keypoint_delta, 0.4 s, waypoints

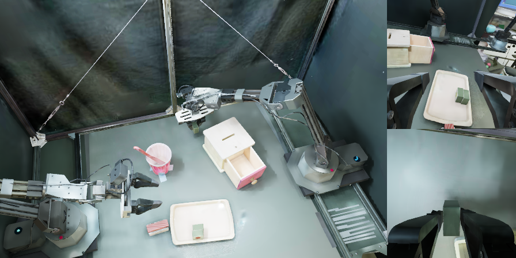R 8 1039 769, -2 99 15, 93 -3 36, 20. L -110 882 395, 96 24 12, 17 -21 -96, 61. Camera 1094, 0 81 59, 100 0 0

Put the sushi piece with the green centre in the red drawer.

R541337464521501494483503482 L500500500500500500500500500
